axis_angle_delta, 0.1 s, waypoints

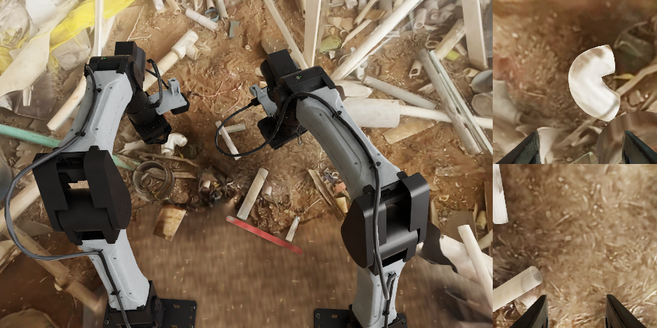R 399 -34 113, 12 10 -99, 58 -81 -1, 38. L 416 262 84, 5 -7 -100, -79 -61 0, 59. Camera 49 17 801, 38 3 -93, 6 -100 -1

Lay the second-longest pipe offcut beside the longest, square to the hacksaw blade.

right position: 0.6 5.4 -0.5; rotation: 0.14 -0.32 -0.94 2.4; gripper: 3.9
left position: -0.9 2.1 3.6; rotation: 0.10 -0.16 -0.98 13.2; gripper: 5.9
